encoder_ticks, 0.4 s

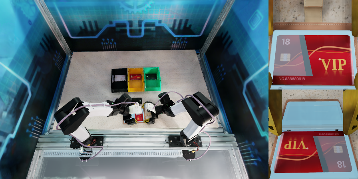R joints 29 95 20 23 -53 -46, 176 -56 18, -7 88 -47, 100 7 -1, 90. L joints -50 91 37 -3 21 29, 171 3 20, 4 -61 -79, -100 -7 1, 84. Camera -166 0 942, 50 1 -86, 0 -100 -1
2377,3133,2279,2305,1446,1528,90,1474,3089,2465,2016,2293,2375,84

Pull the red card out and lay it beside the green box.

2377,3132,2279,2305,1444,1532,90,1476,3082,2475,2007,2284,2378,81
